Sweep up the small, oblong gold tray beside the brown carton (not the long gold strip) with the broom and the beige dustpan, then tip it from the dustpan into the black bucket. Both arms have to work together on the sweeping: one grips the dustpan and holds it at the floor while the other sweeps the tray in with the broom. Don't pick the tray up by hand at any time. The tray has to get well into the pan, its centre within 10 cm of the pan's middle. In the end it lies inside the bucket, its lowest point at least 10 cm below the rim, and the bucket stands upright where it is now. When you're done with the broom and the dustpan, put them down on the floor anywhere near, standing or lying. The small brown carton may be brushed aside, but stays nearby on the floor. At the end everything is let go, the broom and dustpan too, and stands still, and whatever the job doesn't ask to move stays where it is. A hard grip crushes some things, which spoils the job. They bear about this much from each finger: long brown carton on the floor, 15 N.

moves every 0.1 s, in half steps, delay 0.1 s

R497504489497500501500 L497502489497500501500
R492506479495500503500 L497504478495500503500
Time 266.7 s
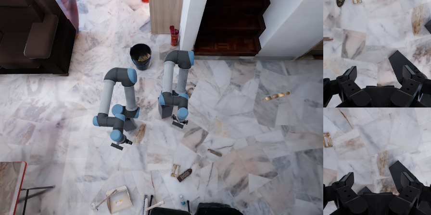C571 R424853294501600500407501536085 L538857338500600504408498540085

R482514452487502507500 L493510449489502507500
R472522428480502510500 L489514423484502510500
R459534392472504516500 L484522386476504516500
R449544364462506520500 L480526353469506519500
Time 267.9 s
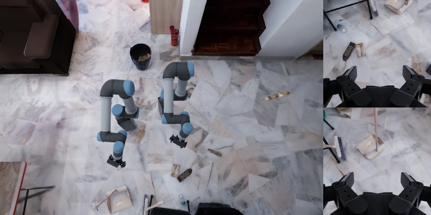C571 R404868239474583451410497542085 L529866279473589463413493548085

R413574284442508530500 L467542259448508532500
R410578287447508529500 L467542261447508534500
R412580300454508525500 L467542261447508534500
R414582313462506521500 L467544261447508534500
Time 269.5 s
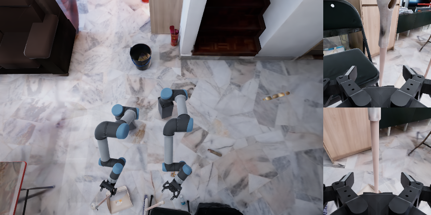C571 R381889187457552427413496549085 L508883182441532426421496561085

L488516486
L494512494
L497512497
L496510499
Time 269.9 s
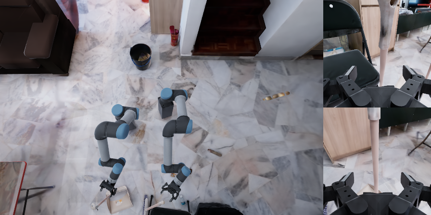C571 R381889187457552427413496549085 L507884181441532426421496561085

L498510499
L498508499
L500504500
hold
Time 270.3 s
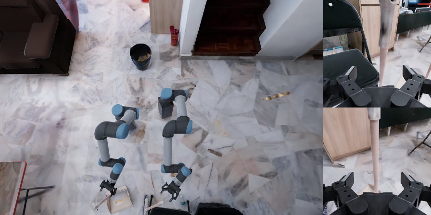C571 R381889187457552427413496549085 L507885180441532426421495561085

hold
hold
hold
R497502495500500500466 L495500494500500500466
R495506488500500500466 L490502491500500500466
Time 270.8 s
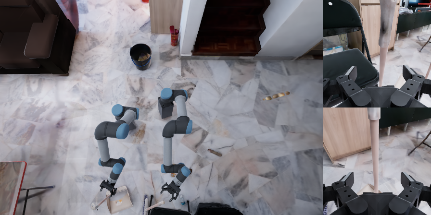C571 R381889187457553427413496549085 L506885180441532426421495561085

R486518470500500500466 L476508476500500500466
R477530455 L462514463
R466544435500500500481 L445520447500500500478
R458554422500500500495 L434524437500500500491
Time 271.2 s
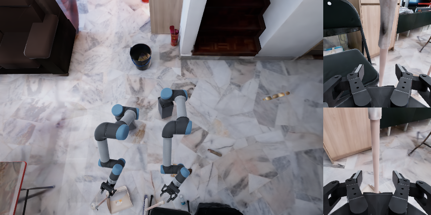C571 R380891183457552427413496549051 L503886177441532426421495561051

R455556417 L431526434
R457556417 L430526436
R463548432 L442522446
R469540446 L453518458
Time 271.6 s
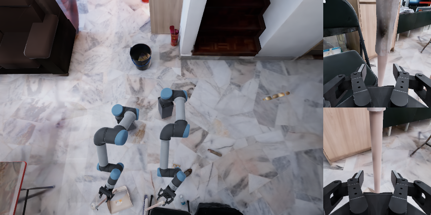C571 R375897174457552427413496549051 L495889169441532426421495561051

R478530464500500500460 L469512471500500500460
R486520479500500500460 L482508484500500500460
R492514487500500500460 L490506491500500500460
R494510494 L495504496
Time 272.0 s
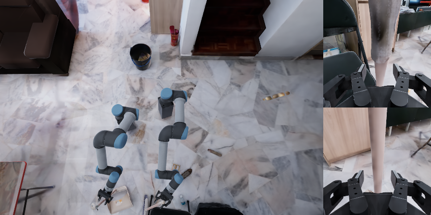C571 R373900170457552426413496549036 L492891166441532426421495561039

R495508496500500500464 L497502497500500500461
R497506497502500501478 L498502499500500500475
R499506497502500501483 L500500500500500500482
R498506499502500501483 L500500500500500500482
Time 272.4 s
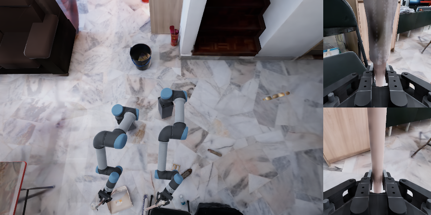C571 R373900169457552426413496549017 L492891166441532426421495561018

R498506499500500500483 L500500500500500500482
R498506499
R500506500
R499506502
R499506502
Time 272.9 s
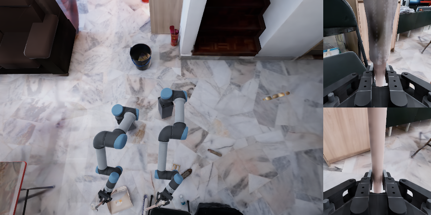C571 R373900169457552426413496549017 L492891166441532426421495561018

R499506502
R499506502
R499506502
R499506502
R499506502
R499506502
R499506502
R499506502
R499500504 L494494500
R498492508502496501490 L487488500503502499490
R495480515502490501490 L472472504506502495490
R495466522502486501490 L456456505509502492490
R499452531500476500490 L445434520512502489490
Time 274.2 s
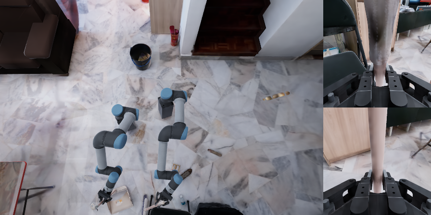C571 R372899170458552426412496547017 L490890166441534427421495562018

R504442539500468500490 L439416535514502488490
R516440549498456499490 L441402565517502486490
R525440558498448499490 L448392591519502485490
R543450562498438499490 L466390628521500488490
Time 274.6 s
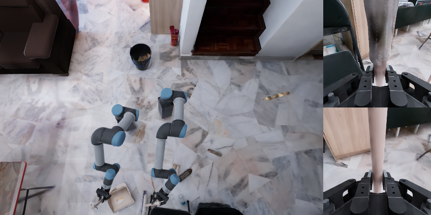C571 R373894175470553421406496533017 L482882171442542430422495562018

R557462566498430499490 L483390658522498490490
R576472566496424501490 L508398685519496492490
R588478566496418501490 L528406704519496493490
R605482565496414501490 L552418714514494494490
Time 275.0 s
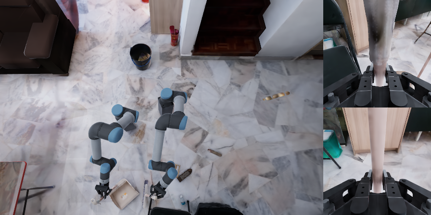C571 R380892182494554416400496504017 L481870189445551434421492561018

R617484562496410501490 L572428716512494495490
R628486560496408499490 L594442712506494494490
R636486560496404499490 L615452706502494492490
R644486556496406499490 L636464700497494491490
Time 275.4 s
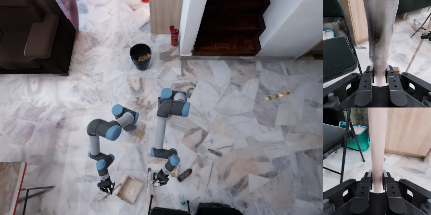C571 R394892189526554420406496467017 L490863214448556436419491558018

R651486552496406499490 L650472695495494490490
R661488547496412499490 L662480690491494489490
R670488539496418499490 L667484687491494489490
R685488532496424499490 L669486688489494488490
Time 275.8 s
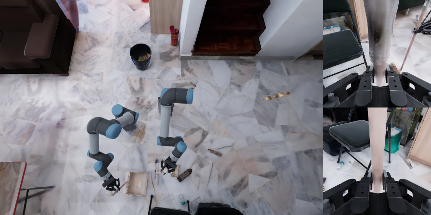C571 R412892195554553435425497434017 L508861237452557434417496556018

R696486524496430499490 L670488686489494488490
R702492518498440499490 L670488686488494490490
R705498515498446499490 L670488686488494490490
R692508515498456499490 L668492679490494491490
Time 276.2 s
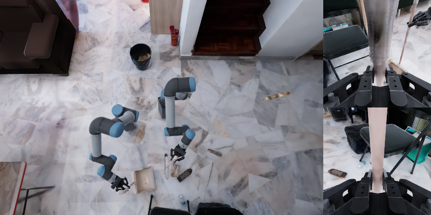C571 R435891198570553452446496416017 L528860259456557430416501554018

R679516517498462499490 L668494673490494491490
R651522519498472499490 L659498653492496491490
R626526519498478499490 L649500638492496491490
R593524517500486500490 L629504610494498494490
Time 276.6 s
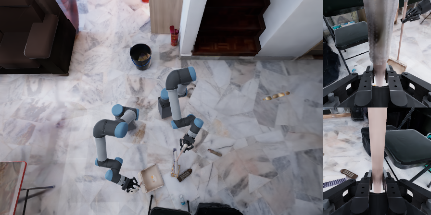C571 R455894199577553463459496409017 L548860278460556428415506552018

R567522515500492500490 L611504588495498494490
R543514510 L584504560
R525508506 L563504541
R516502503 L540502525
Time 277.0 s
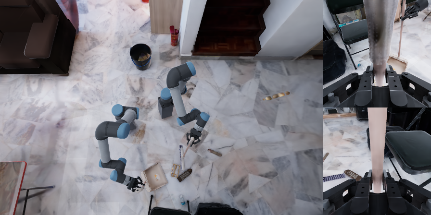C571 R462897201578553466462497408017 L561861288462556427415509551018

R510498501 L524498516
R506498502 L512496508
R506496502 L507496504
R504496501 L503496503
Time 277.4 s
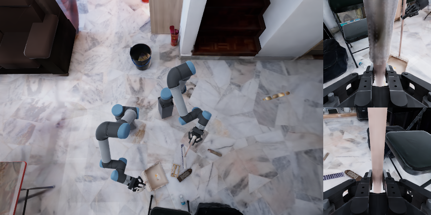C571 R463897201578553466462497408017 L564862289462556427415509551018

R502498501 L502494501
L502494501
L502496501
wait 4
R501502498500498500490 L495504503
R499506497 L492510506498500499490
R503510497500496500490 L481524515496498499490
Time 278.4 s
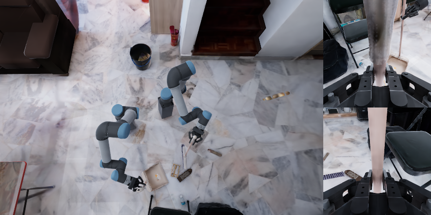C571 R463897201578553466462496408017 L564861289462555426415509551018

R505516497500494500490 L471540524494498498490
R512520502 L462558534493498496490
R520522504 L456570539493498496490
R525520508 L457578537493498496490
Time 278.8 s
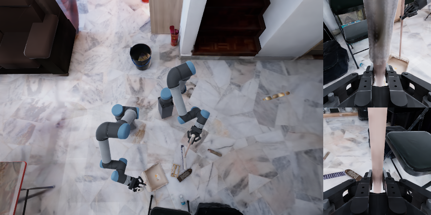C571 R464898201578553467464496407017 L561866292463554424414512550018

R528518511 L463580532495498496490
R524514510 L471574524
R520510509 L480566517
R515510507 L488552511
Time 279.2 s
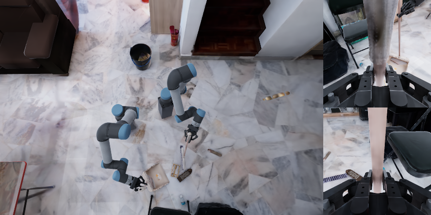C571 R467900202579553467464495407017 L557874296465552422414515549018

R509508505 L492542506
R505508504 L494530505
R503508503 L497522503
R501508503 L497516501
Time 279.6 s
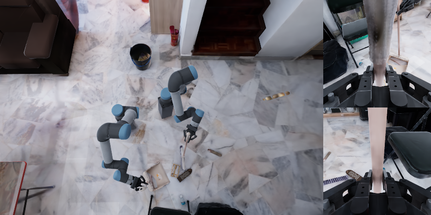C571 R468900202579552467464495407017 L556877296465552422414515549018

R501506503 L497512501
R501506503 L497510501
R501506503 L497510501
R501506503 L497508501
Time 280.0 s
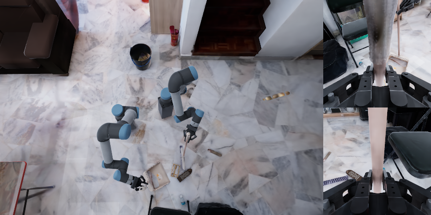C571 R468900203579552467464495407017 L556878296465552422414515549018

R501504503 L497506501
R499504502
R499504502
R499504502
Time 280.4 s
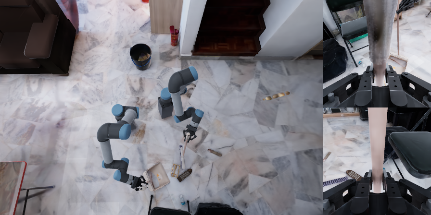C571 R468900203579552467464495407017 L556879296465553423414515549018

R499504502
R499504502
R499504502
R499504502 L499496497
R499504502 L495494496
R499504502 L480492485
R499504502 L464490476
R499504502 L441490460
R499504502 L421492450
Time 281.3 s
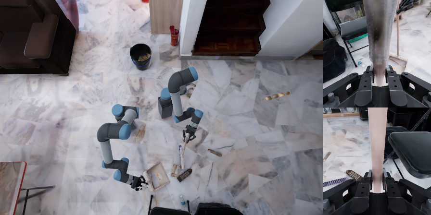C571 R468900203579552467464495407017 L553879295465553423414514549018

R499504502 L406494441
R499504502 L395494433
R499504502 L390496431
R499504502 L386496428
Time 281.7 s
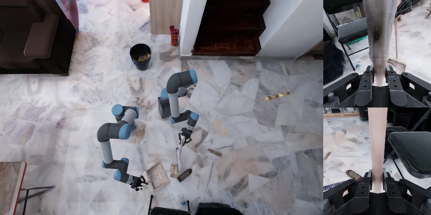C571 R468900203579552467464495407017 L542878287465553423414515549018

R499504502 L386498430
R499504502 L383496431
R499504502 L382496435
R499504502 L380494437
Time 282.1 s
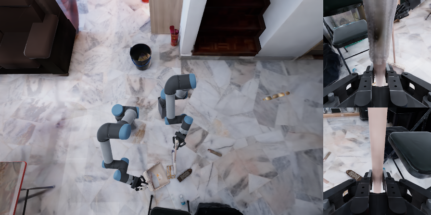C571 R468900203579552467464495407017 L528878279465553423414515549018

R499504502 L380494441498502499490
R499504502 L380494443
R499504502 L387492445498510499490
R499504502 L393492447498514499490
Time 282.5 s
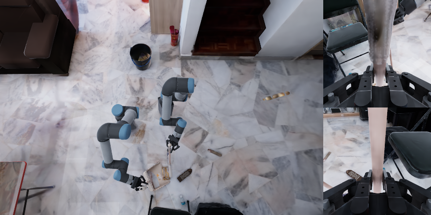C571 R468900203579552467464495407017 L514878272464553423415515550018

R499504502 L406490453500520500490
R499504502 L419492458500522500490
R499504502 L437492467500520500490
R499504502 L452494474500518500490
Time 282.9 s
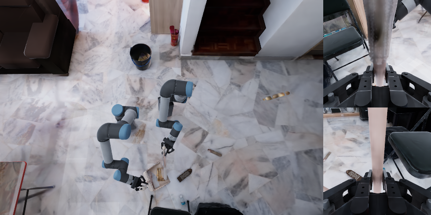C571 R468900203579552467464495407017 L503877267458553426419515557018

R499504502 L468496481500512500490
R499504502 L481498488500508500490
R499504502 L490498493
R499504502 L495498496
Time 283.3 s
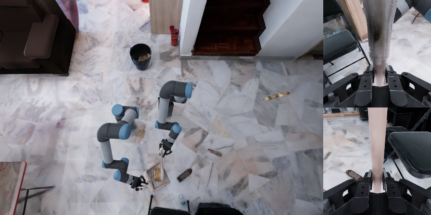C571 R468900203579552467464495407017 L499877265455553428422515560018

R499504502 L497498497
R499504502
R499504502
R499504502
R499504502
R499504502
R499504502
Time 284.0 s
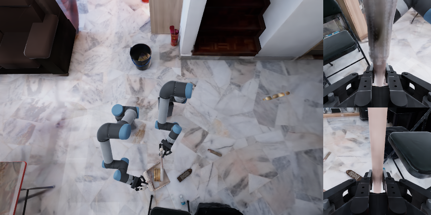C571 R468900203579552467464495407017 L499876265454553428422515561018

R499504502
R499504502500500500540 L509496505
R499504502500500500540 L520492510
R499504502502500501540 L543480524501498498490
R500504500502500501540 L564470537501496496490
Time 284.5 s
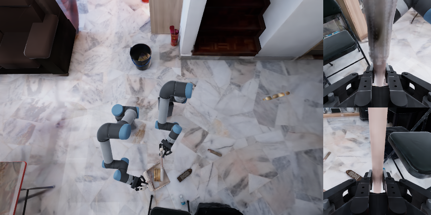C571 R468900203579552467464495407027 L500876265454553428422515561018

R497502501502500501540 L596456556502494494490
R496500501500500500540 L622448570502492492490
R484490505500500500529 L651446588502492488490
R474482510500500500528 L673448601500490485490
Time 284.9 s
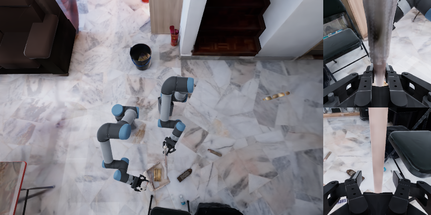C571 R468901203579553468465496407067 L512871271457554428421517559018

R451468516500500500518 L689462611500490481490
R434454523 L698476615499490477490
R404444532498504499500 L703502619497490470490
R382438540500506500500 L705522622496490465490
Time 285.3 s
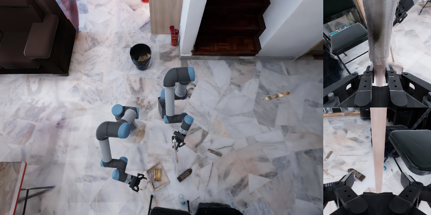C571 R462898205579553469465497407085 L534867284465558426421523556018

R357438547500512500500 L703546621496490461490
R339442552501516503500 L701564620496490459490
R321450554503520503500 L698582617495492456490
R308456556503524505500 L694594616495492456490
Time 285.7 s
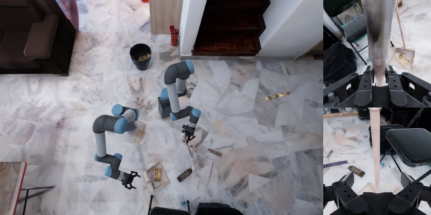C571 R445892211577554465460498408085 L559872298478561424423537552018

R298464560505528506500 L689610612495492456490
R294468560505530506500 L685620611495494456490
R290472561505530506500 L674636606496494459490
R289474563505532506500 L665646601496496459490
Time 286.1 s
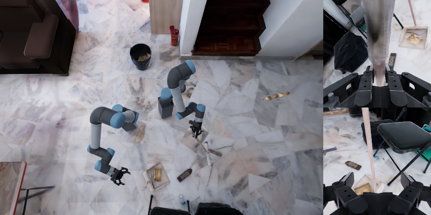C571 R422888218571557458450499413085 L582885310491562422430552549018

R287474562506532506500 L649662591496498459490
R286476564506532508500 L637676585496498461490
R286476564506532508500 L621690576498500461490
R286476564506532508500 L608702568498500461490
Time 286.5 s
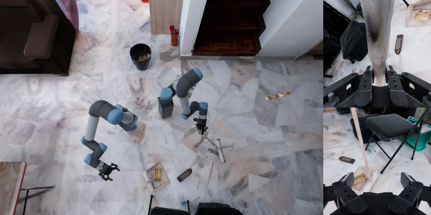C571 R396886225564560451439500421085 L600905320502561421439563548018

R298476562506530508500 L596710560498502460490
R307478558505530506500 L587718555501502458490
R331480551505526506500 L584722554501502456490
R351480545503522505500 L582724553504502455490
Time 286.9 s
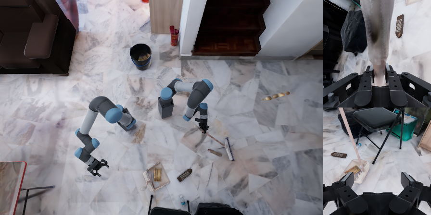C571 R373885233556562446430501429085 L611930327511560421451573548018

R384482535503518505500 L584724554504500453490
R410484526501514504500 L586724554506500454490
R440486517501508504500 L587724557506498454490
R462488509499506504500 L589724558507498452490
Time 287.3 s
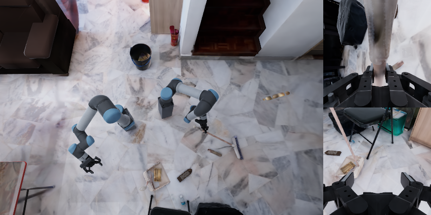C571 R360884237552564443425501434085 L622957332522558422466580550019

R475490505 L588724559507498452490
R485490501 L588724559507498452490
R489490501 L584720558508498454490
R492490499 L581716555508496456490
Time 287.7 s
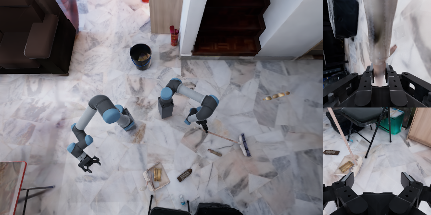C571 R358883237551564442424501435085 L633984338534554423483584552019

R494492498 L576702551507496458490
R494494498 L570690550506496460490
R496496499 L561666545505498466490
L552646540505498470490
